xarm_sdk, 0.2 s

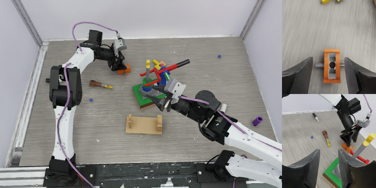R 222 -25 290, 53 85 4, 81 -52 26, 32. L 532 89 69, 20 -85 -49, -98 -19 -7, 55. Camera -182 16 959, 51 -1 -86, -3 -100 -1
right.set_servo_cartesian([222.0, -25.5, 289.8, 81.1, -74.9, 156.5])
right.set_gripper_position(310)
left.set_servo_cartesian([532.1, 89.1, 68.5, -171.9, -60.5, -86.3])
left.set_gripper_position(528)

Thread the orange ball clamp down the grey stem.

right.set_servo_cartesian([222.0, -25.4, 289.6, 81.4, -74.9, 156.3])
right.set_gripper_position(314)
left.set_servo_cartesian([529.4, 83.7, 40.7, -178.8, -59.6, -79.9])
